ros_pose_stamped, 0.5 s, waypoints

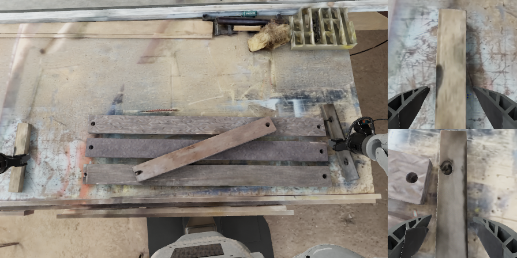R 297 -534 18, 34 4 -94, 11 -99 0, 63. L 343 644 18, 34 -2 -94, -5 -100 0, 67. Camera 169 -16 911, 24 1 -97, -9 -100 -3
right_pose: {position: {x: 0.2972, y: -0.5335, z: 0.0177}, orientation: {x: -0.983, y: -0.056, z: -0.173, w: 0.010}}
right_gripper: {position: 0.0630}
left_pose: {position: {x: 0.3435, y: 0.6445, z: 0.0177}, orientation: {x: 0.985, y: -0.023, z: 0.173, w: 0.006}}
left_gripper: {position: 0.0668}

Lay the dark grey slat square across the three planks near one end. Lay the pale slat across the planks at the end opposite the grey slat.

right_pose: {position: {x: 0.2972, y: -0.5335, z: 0.0137}, orientation: {x: -0.983, y: -0.055, z: -0.172, w: 0.010}}
right_gripper: {position: 0.0623}
left_pose: {position: {x: 0.3454, y: 0.6443, z: 0.0137}, orientation: {x: 0.985, y: -0.024, z: 0.174, w: 0.006}}
left_gripper: {position: 0.0663}
